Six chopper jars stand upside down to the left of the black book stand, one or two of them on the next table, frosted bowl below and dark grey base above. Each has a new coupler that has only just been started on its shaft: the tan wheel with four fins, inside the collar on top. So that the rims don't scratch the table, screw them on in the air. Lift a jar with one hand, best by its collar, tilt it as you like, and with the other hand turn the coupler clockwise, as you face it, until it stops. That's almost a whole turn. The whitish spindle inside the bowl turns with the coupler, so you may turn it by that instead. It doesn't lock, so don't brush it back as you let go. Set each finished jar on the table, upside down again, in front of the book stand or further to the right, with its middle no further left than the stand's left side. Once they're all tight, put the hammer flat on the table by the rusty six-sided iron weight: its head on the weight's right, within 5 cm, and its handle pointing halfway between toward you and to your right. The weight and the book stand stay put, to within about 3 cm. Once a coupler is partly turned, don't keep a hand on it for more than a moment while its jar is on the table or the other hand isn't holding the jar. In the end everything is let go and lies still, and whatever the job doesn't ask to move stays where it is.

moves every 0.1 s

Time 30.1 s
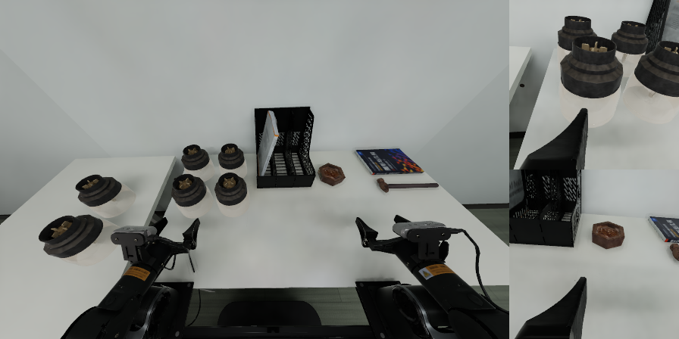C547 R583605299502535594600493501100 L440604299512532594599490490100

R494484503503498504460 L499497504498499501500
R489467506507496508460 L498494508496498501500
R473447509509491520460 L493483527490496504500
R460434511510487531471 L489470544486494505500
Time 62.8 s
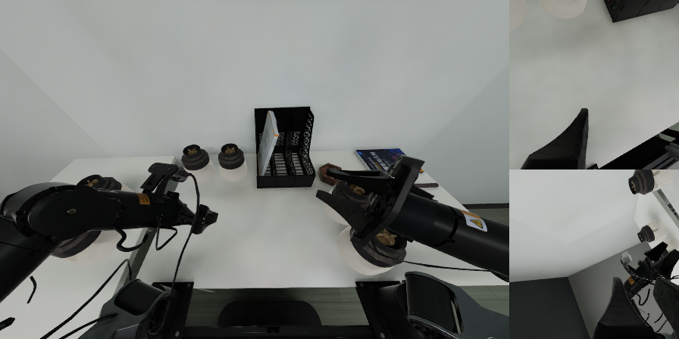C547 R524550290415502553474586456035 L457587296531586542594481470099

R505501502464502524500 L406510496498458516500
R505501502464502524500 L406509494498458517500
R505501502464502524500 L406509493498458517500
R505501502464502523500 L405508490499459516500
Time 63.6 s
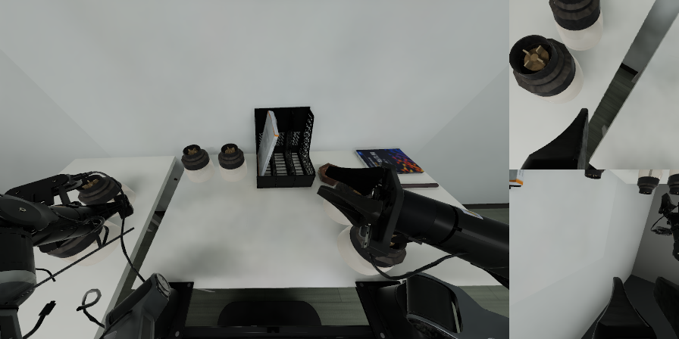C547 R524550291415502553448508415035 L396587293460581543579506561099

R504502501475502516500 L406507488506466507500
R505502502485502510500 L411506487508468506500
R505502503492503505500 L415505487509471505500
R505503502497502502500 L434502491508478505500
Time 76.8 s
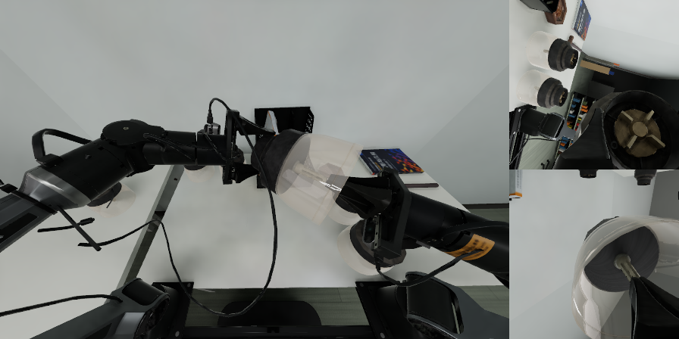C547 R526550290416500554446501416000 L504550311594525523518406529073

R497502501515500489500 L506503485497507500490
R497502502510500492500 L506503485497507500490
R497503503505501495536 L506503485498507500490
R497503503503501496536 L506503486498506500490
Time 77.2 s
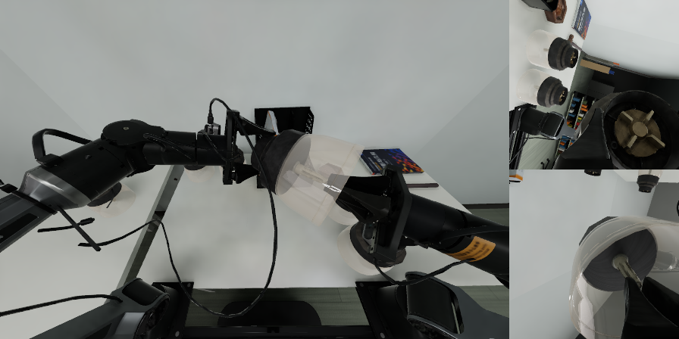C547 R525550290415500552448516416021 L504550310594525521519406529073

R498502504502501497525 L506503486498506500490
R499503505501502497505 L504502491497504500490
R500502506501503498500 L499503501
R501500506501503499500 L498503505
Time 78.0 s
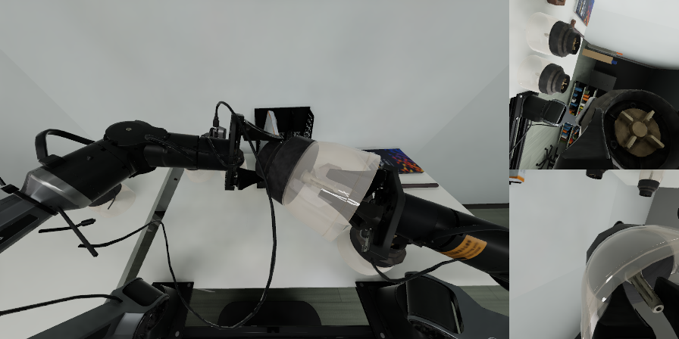C547 R525551290415502553448518416036 L506550306596525514520407530073

L498502505
L498502504
L499501503
L499501503
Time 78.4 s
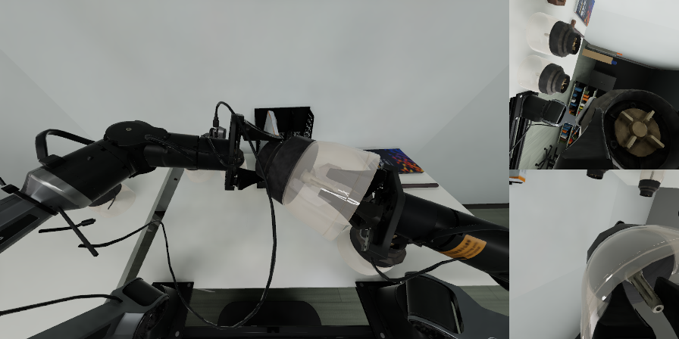C547 R525551291415501553448518417036 L506550306596525514520407530073

L499501502
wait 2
L492501501501497501490
L484501501501494501490
L469499498500489500490
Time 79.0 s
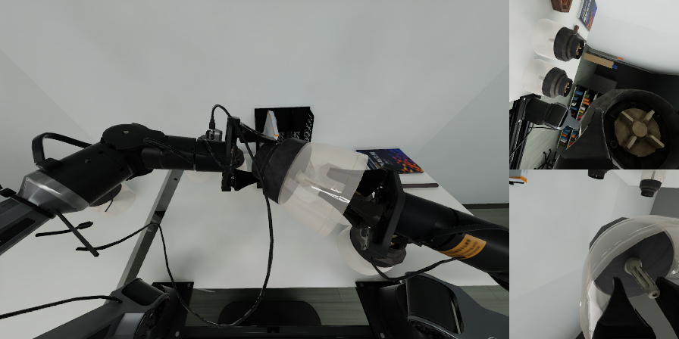C547 R525551291416501554447518417036 L503552307594527519520407532073

L457495494499484498490
R500499499 L457503506507490507490
L462513518514498517490
R499499499491499505500 L485525526524510527490
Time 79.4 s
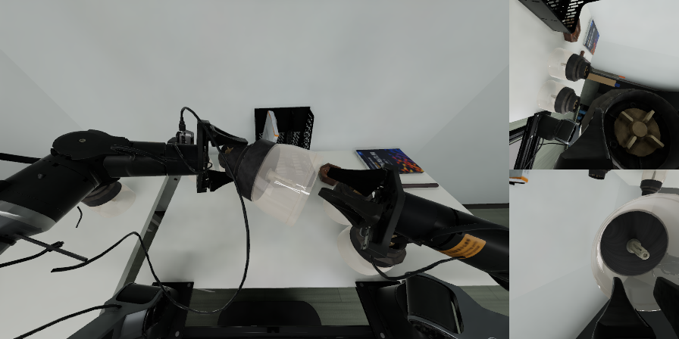C547 R525551291416501554447518417036 L490554310589532531523407529073

R499499499482499511500 L505530531529519533490
R499499498467499522500 L531531526532523533490
R499500498454499529500 L547529521534524530490
R499500499447500534500 L559528516535524527490
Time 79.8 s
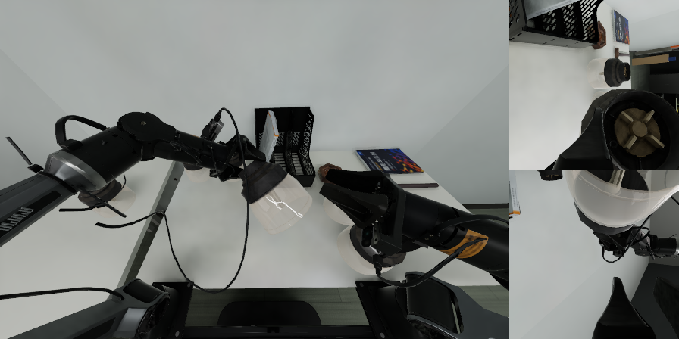C547 R525551291415501553448477418036 L499568317579558521561422484073

R499500500445500535500 L564526515535523525490
R500500500444500536500 L568526514536523524490
R500500500444500536500 L570526515537523522490
R499499499444500536500 L572526515538523521490
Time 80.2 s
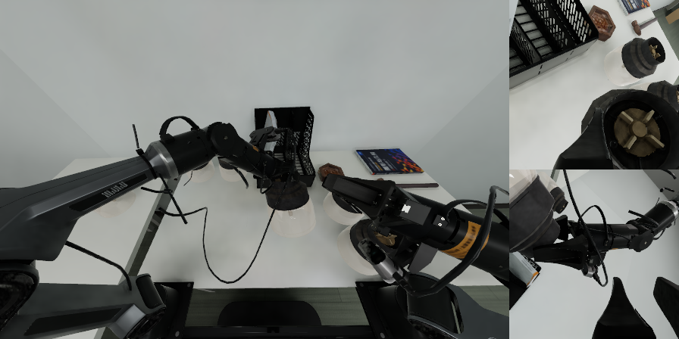C547 R525551291416501554468419451036 L521583319566572521568455442073

R500499500444500536500 L573526515539523519490
R499499500443500537500 L567525515537521516490
R499499499443499537500 L560522515533518512490
R499499499444499537500 L543516515524512506490
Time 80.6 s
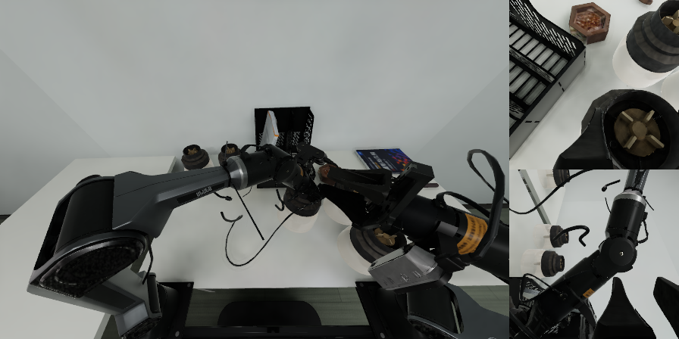C547 R525551291416500554506401510036 L541598321555578530556493417073

R499499499444499537500 L530509514517507501490
R500500500500500500500 L500500500500500500490
R500500500500500500500 L500500500500500500490
R500500500503500498500 L498500498
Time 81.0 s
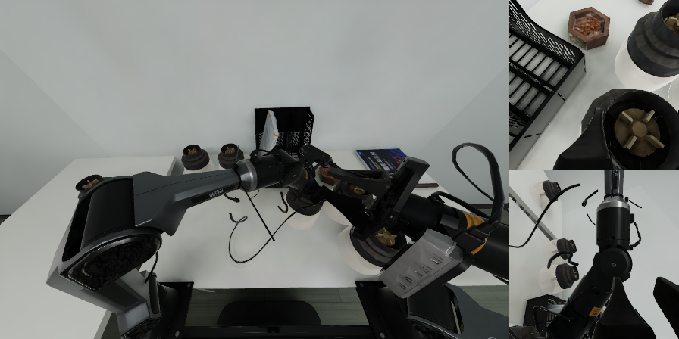C547 R525551290416501554517405528036 L543599323555577532554496416073

R500500500495500504500 L499500497
R500499499496500503500 L499500497
R499499499497500502500 L499500497
R499499499497500502500 L499500497
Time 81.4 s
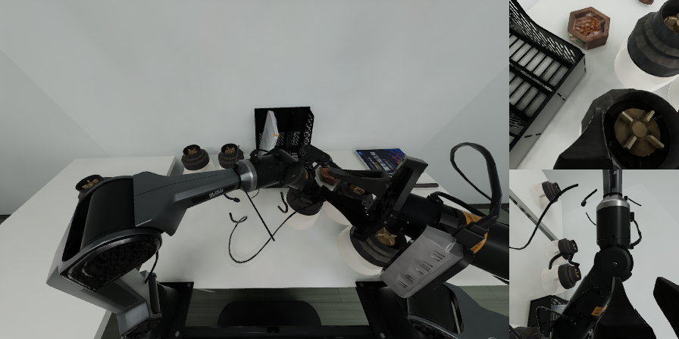C547 R525552291416501555518406530036 L543599323555577532554496416073

R499498499498500503500 L499500497
L499500497
R499499499 L499500497
L499500498
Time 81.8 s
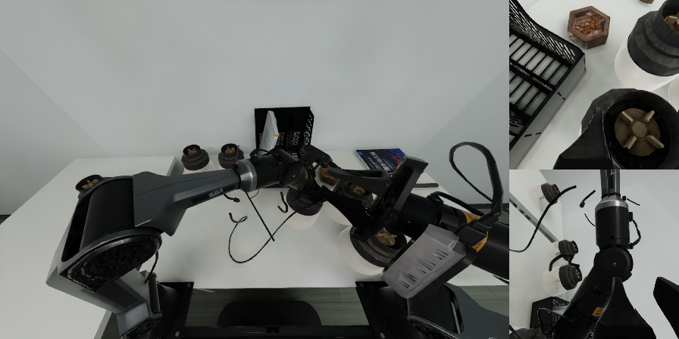C547 R525552291416501555520407532036 L543600323554578532554496416073

hold
hold
hold
hold
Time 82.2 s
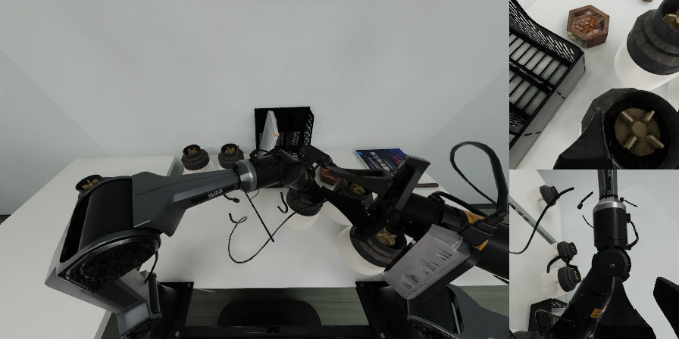C547 R525551290416500554521407531036 L543600322554578531554496416073

hold
R500502500
L499501497503500499490
L498502493505500498490
L499502493506500497490
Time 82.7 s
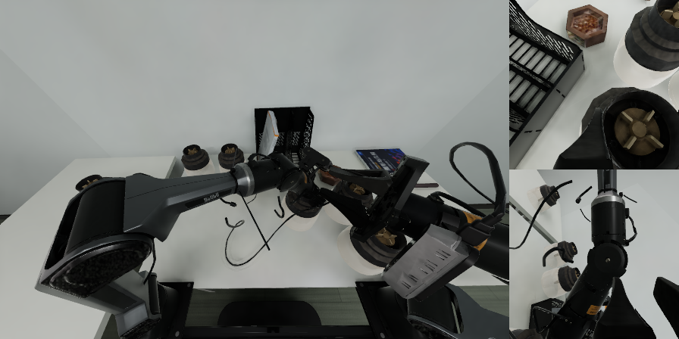C547 R525551290416500554521407532036 L542600320554577533553499415073

L499502494506499496490
L501501498504499497518
L502500500502499497518
L503499503502500498512
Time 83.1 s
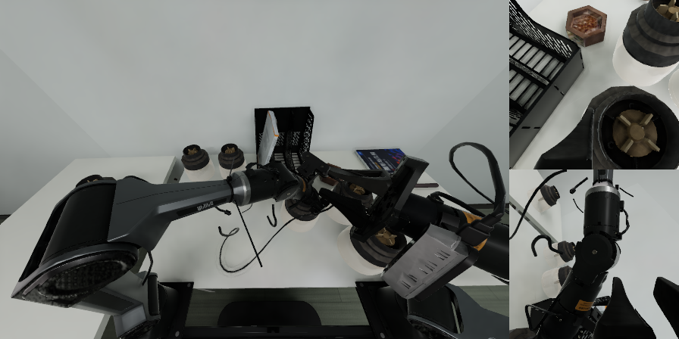C547 R525551290416500554520407532036 L541601318555575536554501416089

L503498504502500498500
L503497504
L503497504
L500500502
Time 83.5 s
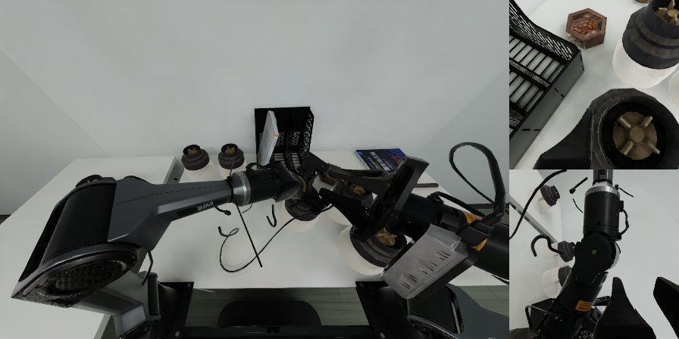C547 R525551290416500554520407532036 L541601319556574537553501416089

L497504500500501499500
L495507499500502499500
L494506499
L496503500
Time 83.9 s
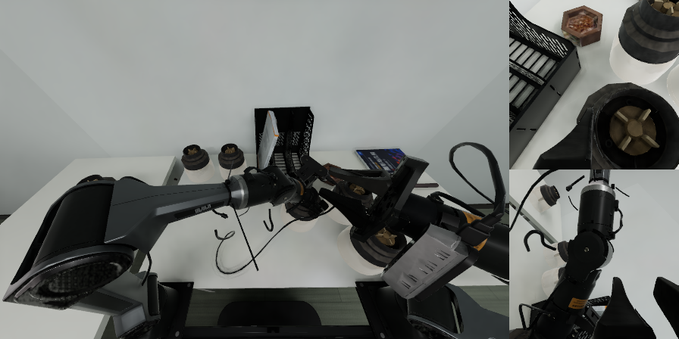C547 R525551290416500554520407532036 L540603317557574535551501414089

L497500502
L498499503
L498499503
L498499503
L498499503
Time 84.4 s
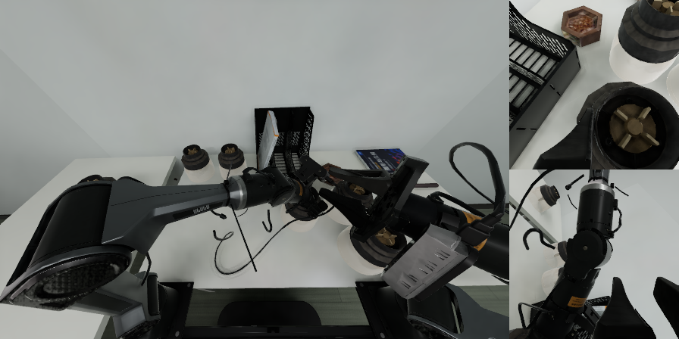C547 R525551290416500554520407532036 L540603317558574535551501414089

L499500503
hold
hold
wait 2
R499498498491499507500 L497502499
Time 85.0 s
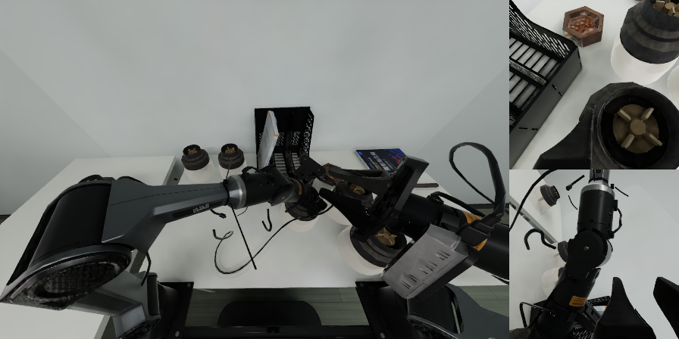C547 R525551290416500554521408532036 L540603317558574535551501414089

R498496497481498514500 L493505498500501501500
R498496497464498525500 L494504498500501501469
R498496498451498533500 L497502499500501500469
R499497498444499538500 L500487500500500500483
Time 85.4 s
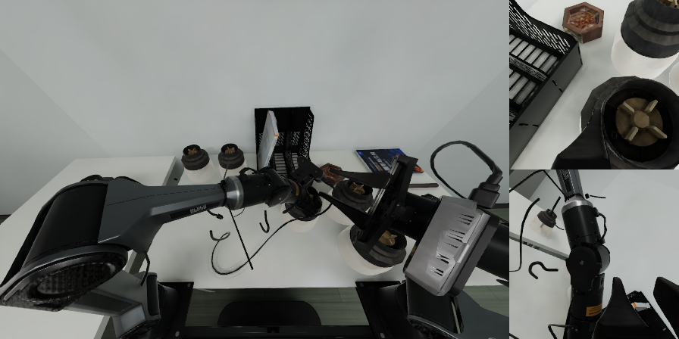C547 R524551290416500554542437565036 L538604317557574535551501414075

R499497498441499539500 L500474499501500500485
R499497498441499540500 L485451499491494494485
R499497499440499540500 L471429500482487487484
R499497499440499539500 L457420503474480477490
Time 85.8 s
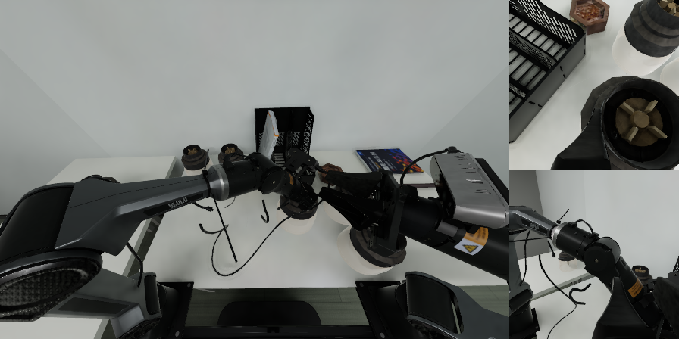C547 R524550290416500555555503584036 L533597316555578530556492418075

R499498499441499539500 L448422504470476471490
R500498499441499539500 L443432503468475469490
R500498499441499539500 L441442500466476468490
R500498499441499539500 L443448496466477468490
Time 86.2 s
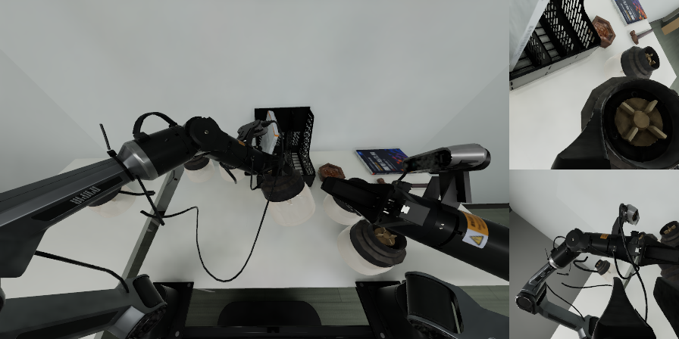C547 R525550290417500555532582548036 L510574320571566523568442456075

R500498500441499539500 L445450494467477467490
R500498500441499539500 L451452489468478465490
R500499500442499538500 L455453484467478464490
R500499500442500538500 L471454472467479462490
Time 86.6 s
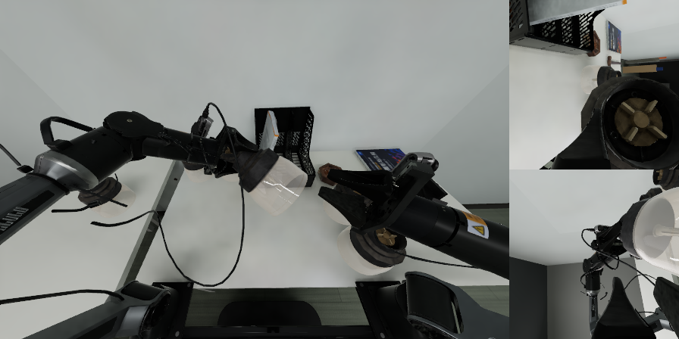C547 R525550291416501555489598482036 L491562319584547528548413502075

R500498499442500538500 L484454462467480462490
R500499499441500538500 L502462460476486470490
R500499499441500538500 L513469463484492478490
R499499499441500539500 L513479476492497487490
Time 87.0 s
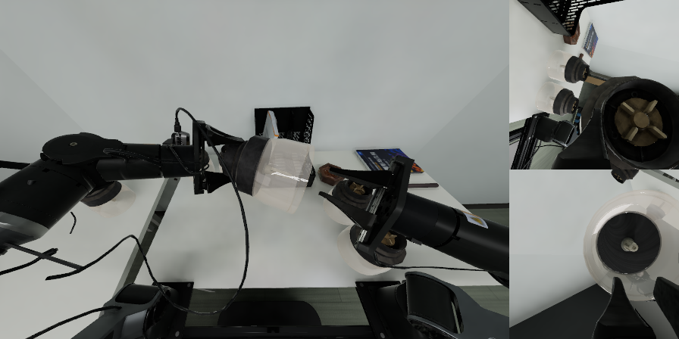C547 R525550291416501554454552428036 L489553308589530534520407531075

R499499499441499539500 L508485488496499492490
R500499499451500532500 L504488496498500494490
R499500499460499526500 L504489497499500495490
R499500499477499515500 L504488497500500496490
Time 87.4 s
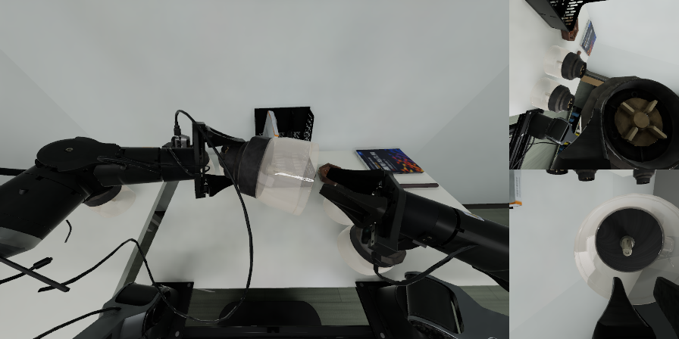C547 R525551291416501554446491416036 L490553307589529535517407534075

R499499498489499507500 L504488497500501496490
R499499499497499502500 L503490497500501496490
L503491497
L502494498
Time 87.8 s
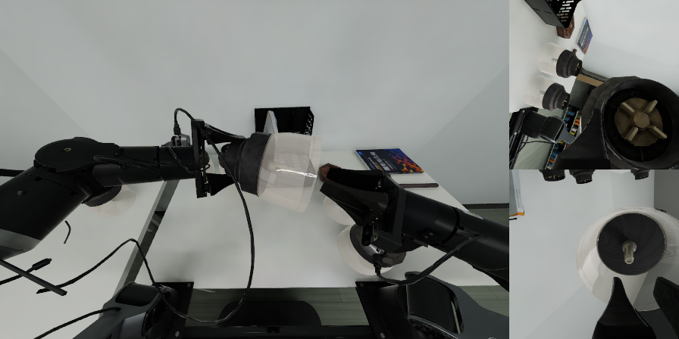C547 R526551292417501555445484418036 L490551307590526535514407534075

R498499497 L501496498
R498499497 L500498499
R499499498
hold
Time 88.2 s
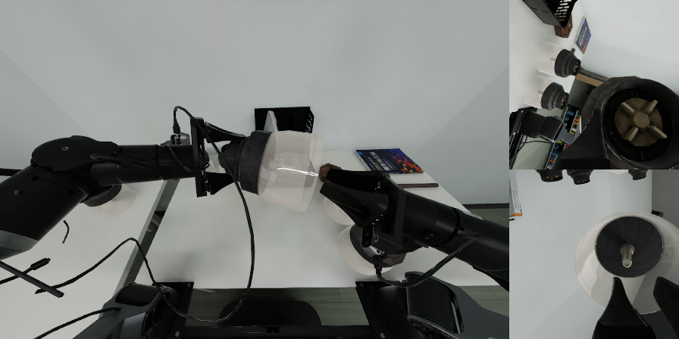C547 R525551291416501554447484417036 L490550307590526535514407534075

hold
hold
hold
hold
R500499500500500500510 L504500500500502500490
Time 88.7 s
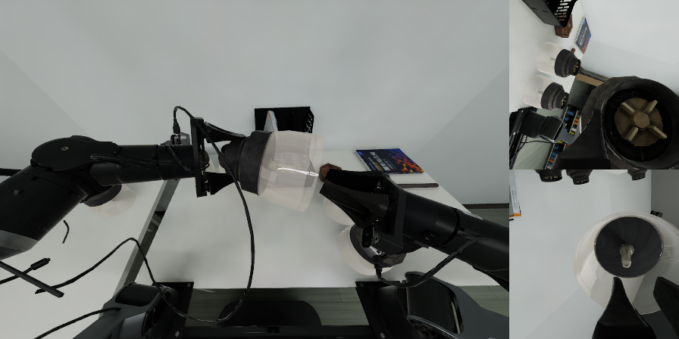C547 R525551291416501554447484417038 L490550307590526535514407534075

R500499500500500500510 L508500499500504500490
R500499500500500500505 L520501496500509500490
L531502496500513500490
L537504496500515501490
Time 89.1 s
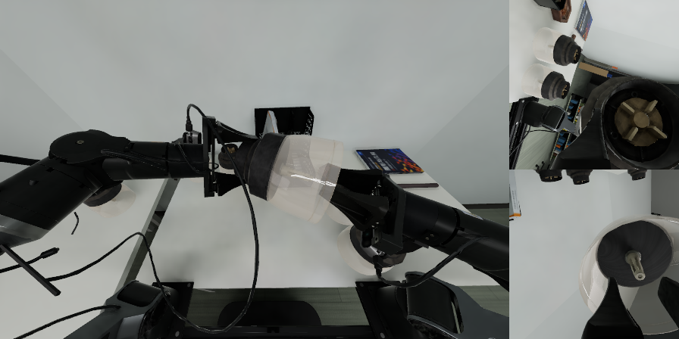C547 R525551291416501554447484417045 L498549304594525523517407532075

L537504498501514501490
R500499500500500500489 L528503501501510500490
R500499500500500500489 L520503503500506500490
R500500500500500500460 L511503505
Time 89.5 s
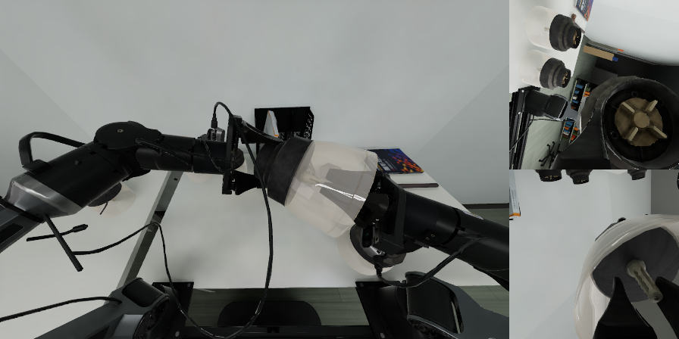C547 R525550291415501553447484417027 L506549303596525512521407529075

R500500500500500500465 L506503505
R501501502500501500481 L503503503
R501500502500501500488 L502503502
R501501502500501500488 L503503501
R501500501500501500488 L503503501
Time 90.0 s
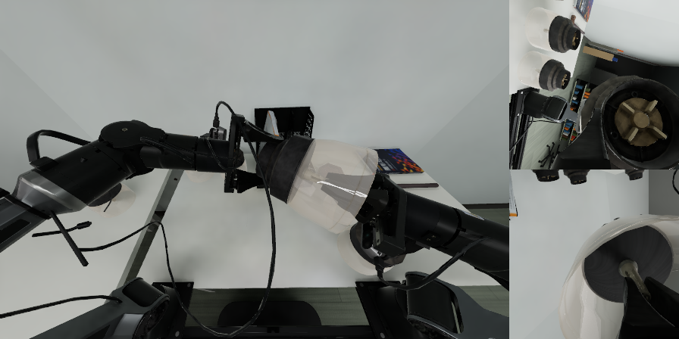C547 R525550290415501553448483416013 L507550303596525512521407529075

R501500501507501496490 L502503501
R501501501514501491490 L502503500
R501501501523501486490 L501503500
R500500501530501481490 L501503499
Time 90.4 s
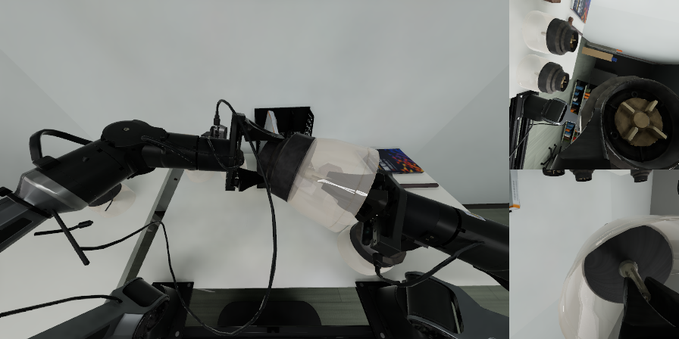C547 R525550291416501554446495416013 L507549304596524513520406526075

R500501500534500478490 L500503499
R500501499534500478490 L500504499
R499501498526499483490 L500504499497500501490
R499501498520499487490 L500504499497500501490
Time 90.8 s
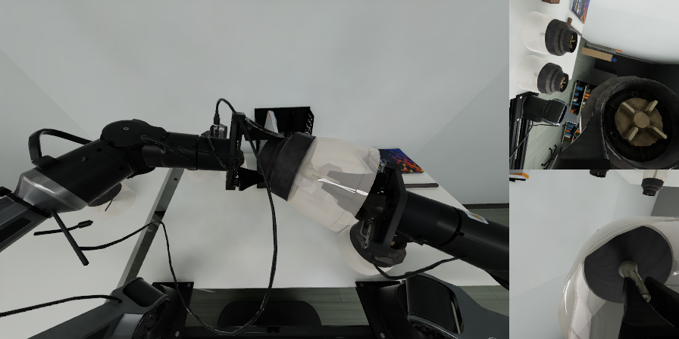C547 R525550291416501554447520418013 L507549304596524513520405526075

R499501498514499490490 L500504499497500501490
R499501498512499492490 L500504499
R499501498511499493490 L500503499
R498501498510499493490 L500502499
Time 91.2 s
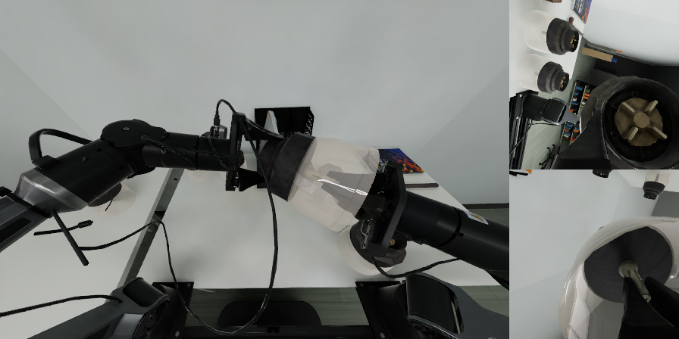C547 R525550291416501554448526419013 L507549304596525513520406528075

R499501499509500494490 L500502499
R499501499507500495490 L500502499
R499501499504500497490
hold
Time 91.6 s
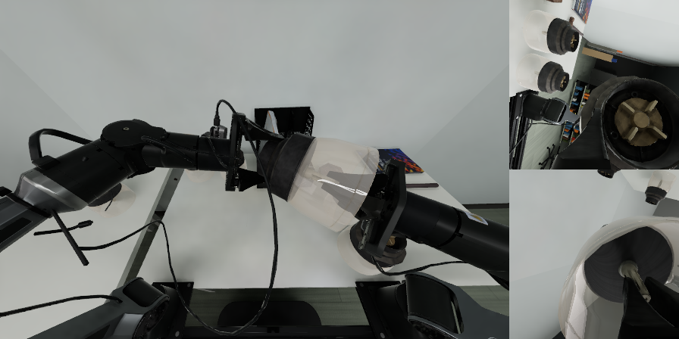C547 R525550291416501555449534421014 L507549304596525513520406528075

hold
hold
hold
hold
R500500499498500501523
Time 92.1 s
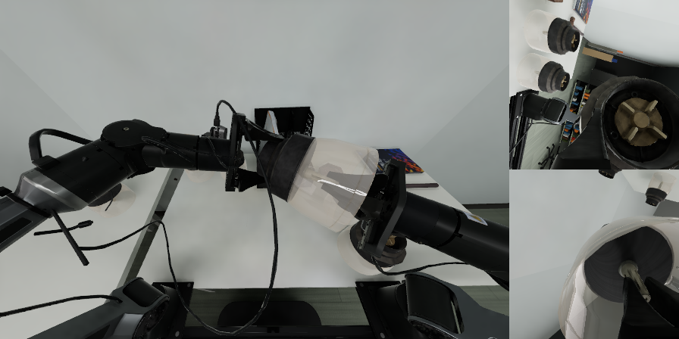C547 R525550291416501554449537422016 L507550304596525513521407529075

R499500499498500501523
R500500499497500501517
R501500501495500503500 L498494503504499499490
R500500501495500503500 L498492504504498498490
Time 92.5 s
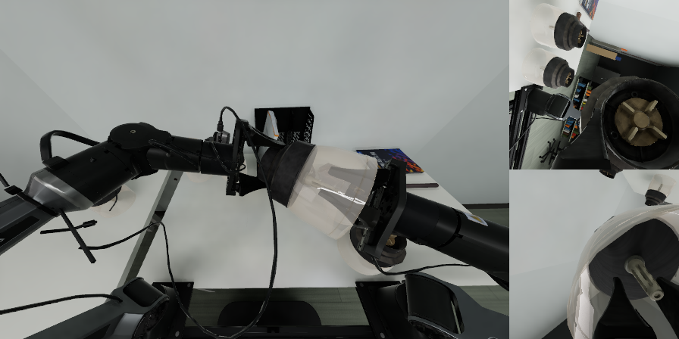C547 R525550291416501554450539422035 L508552303596527510523408531075

R500500501495500503500 L498492504504498498490
R500500501497500502500 L499493504503498498490
L491493503502496499490
L482494504502493499490
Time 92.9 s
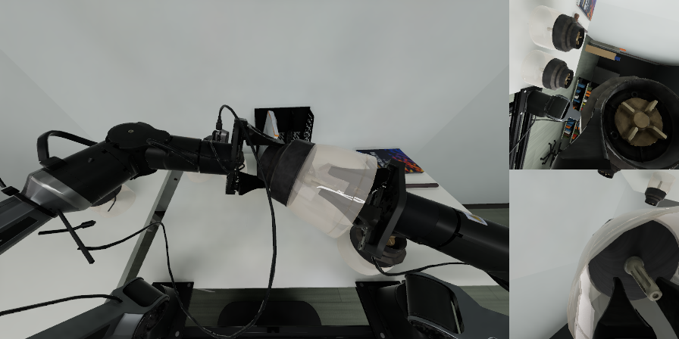C547 R525550291416501554449535421035 L507551304596526512522407529075

L466495504501486499490
L454498502499482499490
L457511516507487509490
L464522531515494521490
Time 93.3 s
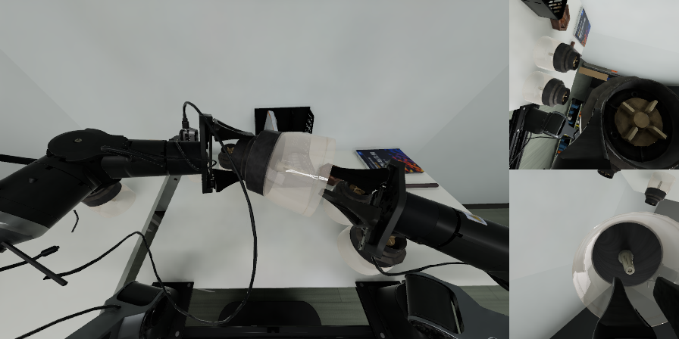C547 R525550291416501554449535421035 L493550308591528530520406527075

L490534538526505531490
L512539539531514536490
R500500500498500501500 L535540532534519536490
R500500500497500502500 L549537525534521534490
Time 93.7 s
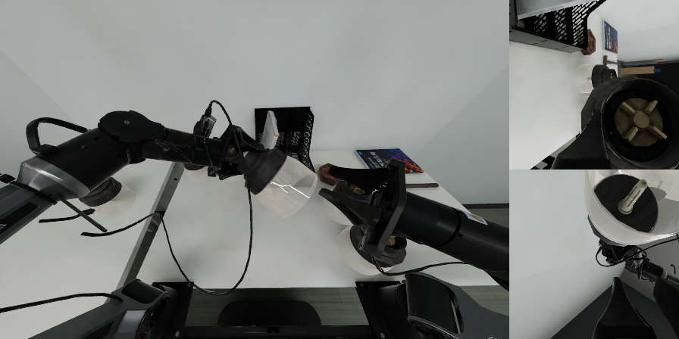C547 R525550291416501554449534421035 L498562317582551527555417490075

R500500500497500502500 L557535520534522531490
R500500500497500502500 L560534519535522530490
R500500499496500502500 L562535518536522528490
R500501499496500503500 L563535518538523527490
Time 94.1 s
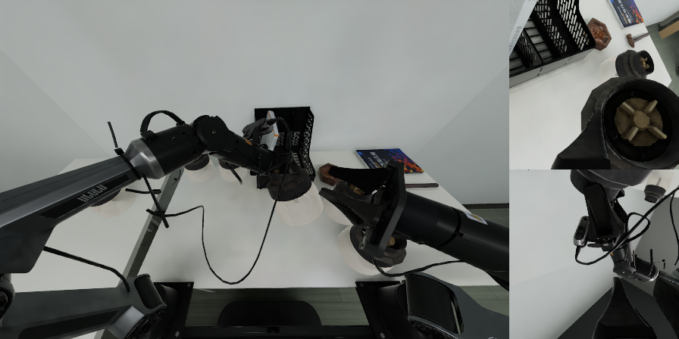C547 R525550291416501554448530420035 L519576320569568524569450448075

R500500500495500503500 L565537519539524525490
R500501500495500503500 L566538519540524524490
R500501499496499503500 L556536518535520519490
R500500500496500503500 L545533517529516514490
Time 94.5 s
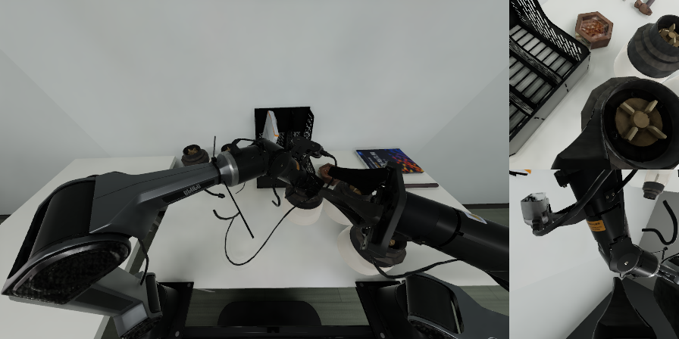C547 R525550291416501554448524418035 L539594323556577532558492419075

R500500500496500503500 L526525516518508506490
R500500500496500503500 L512519514509502499490
R500500499495499503500 L507511512505499495490
R500501500495500503500 L506510510505499495490
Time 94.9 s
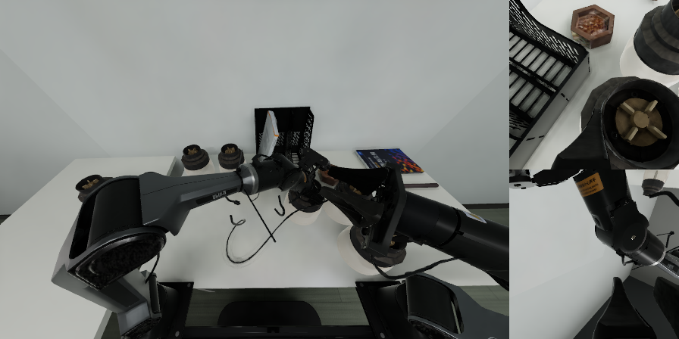C547 R525550291416501554447519418035 L543603324554576535554499416075

R500500500495500503500 L505504508504499496526
R500500499496499503500 L503502507504500498526
R499500499496499503500 L500502505503500500518
R499500499496500503500 L498504504503501501500
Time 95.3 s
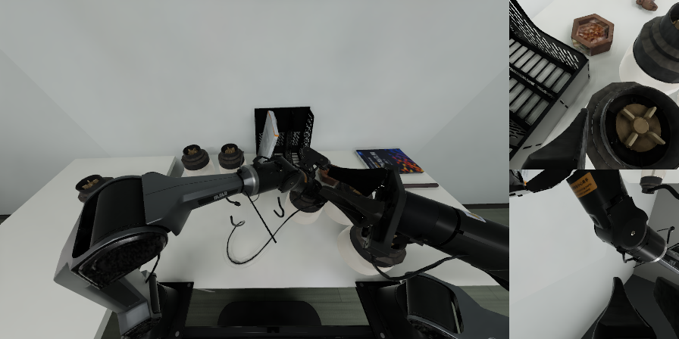C547 R525550291416501554446514417035 L544602325557574536555498417099

R500500499496500503500 L495497502503501501500
R500500500495500503500 L492489500503501502500
R501500501495500503500 L477475493500498502500
R501500501495500503500 L463463488498495502500
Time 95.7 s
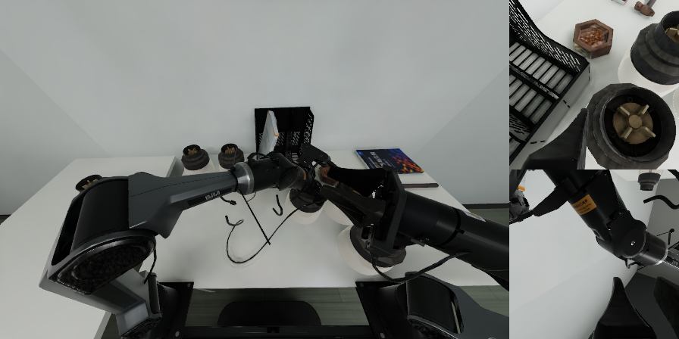C547 R525550291416501554446508416035 L542596324558573537556498417099

R500500500496500503500 L439467496496487503500
R499500499496500503500 L420477508495481505500
R500500499496500503500 L410492520495477507500
R500500500495500503500 L409501526496476508500
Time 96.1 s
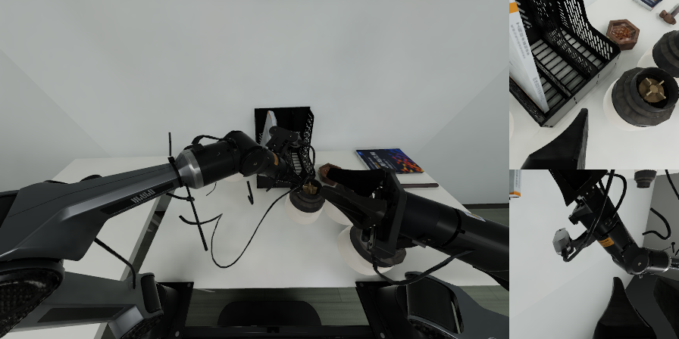C547 R525550291415501553447503415035 L522585326551574543570494429099

R501500501495501503500 L411506530497476508500
R501500501495500503500 L413507532498477508500
R501500501495501503500 L414507534499478507500
R500500500495500503500 L414508535500479506500
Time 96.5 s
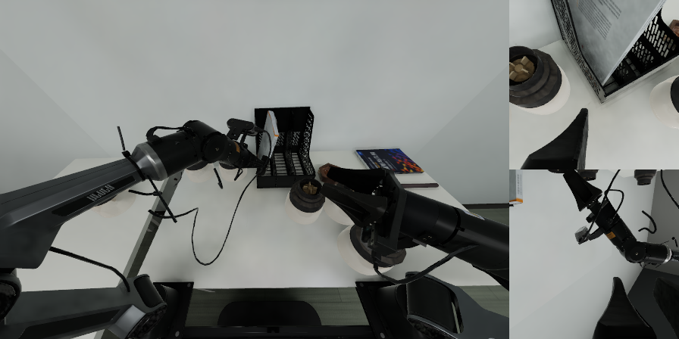C547 R525550291416501554446496416035 L490584340532578555589496454099

R500500500495500503500 L415508536500480506500
R500500499496500503500 L416509536501481506500
R500500500496500503500 L419508536501482504500
R500500500495500503500 L420509538502482503500
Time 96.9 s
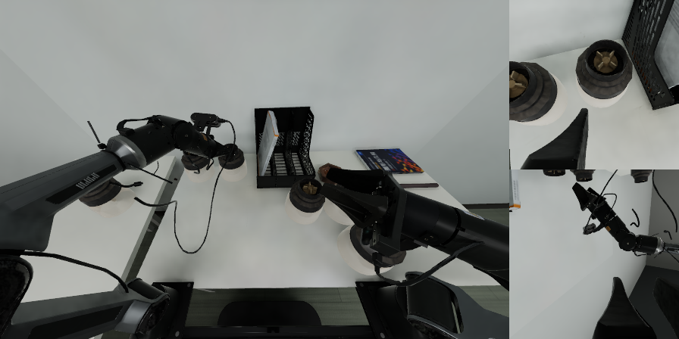C547 R525550291416501554447492416035 L466584351517577561597500474099

R500500500496500503500 L421510540503482503500
R500500500497500502500 L422509541504482502500
L426507540504484502500
L429507538504485501500
